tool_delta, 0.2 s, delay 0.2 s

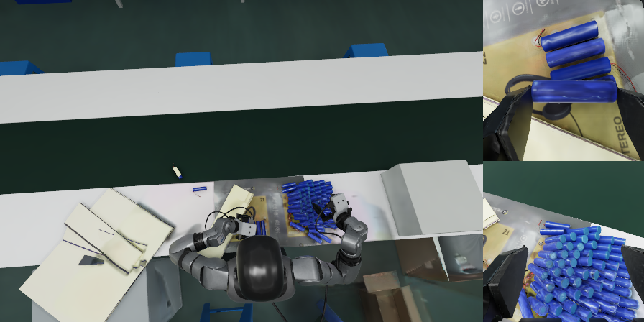R 324 905 184, -36 60 71, 90 4 42, 80. L 32 1047 95, 58 81 6, -16 18 -97, 67. Camera 1104, 0 93 36, 100 0 0

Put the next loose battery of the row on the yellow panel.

R500500500 L465516510497498465488
